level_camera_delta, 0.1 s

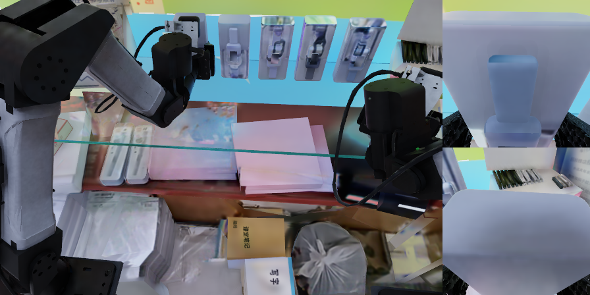R 312 447 389, 50 36 79, 85 -2 -53, 73. L -88 460 607, 10 19 98, 99 0 -11, 69. Camera 539, -4 82 57, 100 5 0

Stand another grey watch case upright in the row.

R498497503502499501499 L500504499499500501516
